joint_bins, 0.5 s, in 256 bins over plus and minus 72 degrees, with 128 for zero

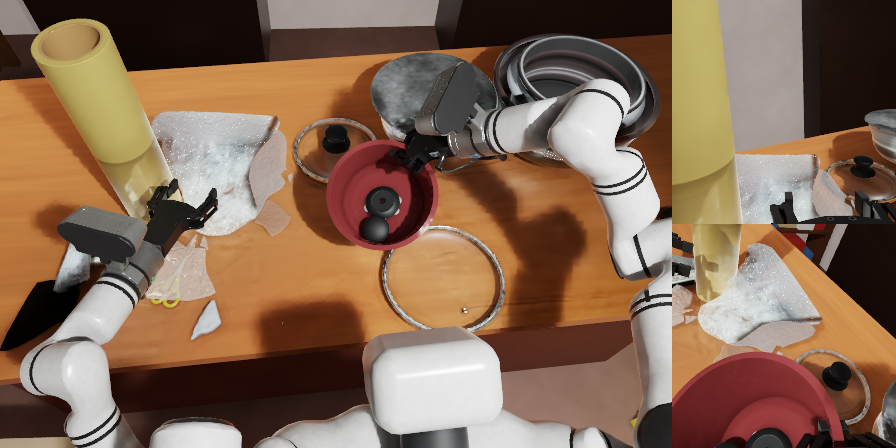R joints 70 85 -82 -86 -117 -92 165, 484 -20 212, 50 50 -71, 85 -45 28, 12. L joints -2 -107 44 122 108 75 -150, 432 317 183, 93 -27 -25, -29 -96 -4, 62. Camera -60 102 816, 55 -2 -83, -4 -100 0

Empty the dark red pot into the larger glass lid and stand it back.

104 119 139 99 139 131 96 0 128 128 128 128 128 128 128 255
